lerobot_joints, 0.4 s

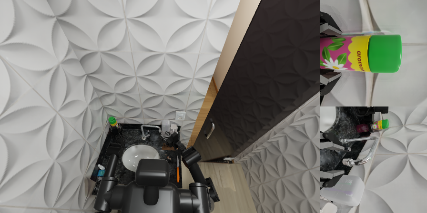R joints -5 -25 15 -135 -28 51 12, 467 -42 203, 69 68 -25, 70 -71 0, 45. L joints -4 23 -2 -99 28 16 36, 580 435 127, 86 49 -12, 50 -87 0, 78. Camera -55 -49 1187, 65 4 -76, 6 -100 -1
{"right_j1.pos": -4.8, "right_j2.pos": -24.7, "right_j3.pos": 14.7, "right_j4.pos": -134.7, "right_j5.pos": -28.2, "right_j6.pos": 51.1, "right_j7.pos": 12.3, "right_grip.pos": 42, "left_j1.pos": -4.4, "left_j2.pos": 23.1, "left_j3.pos": -1.7, "left_j4.pos": -99.0, "left_j5.pos": 27.8, "left_j6.pos": 16.4, "left_j7.pos": 36.2, "left_grip.pos": 73}

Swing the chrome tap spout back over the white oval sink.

{"right_j1.pos": -4.7, "right_j2.pos": -25.8, "right_j3.pos": 14.7, "right_j4.pos": -134.7, "right_j5.pos": -29.4, "right_j6.pos": 50.8, "right_j7.pos": 10.8, "right_grip.pos": 42, "left_j1.pos": -1.9, "left_j2.pos": 23.0, "left_j3.pos": -1.6, "left_j4.pos": -101.9, "left_j5.pos": 28.0, "left_j6.pos": 17.0, "left_j7.pos": 37.3, "left_grip.pos": 74}
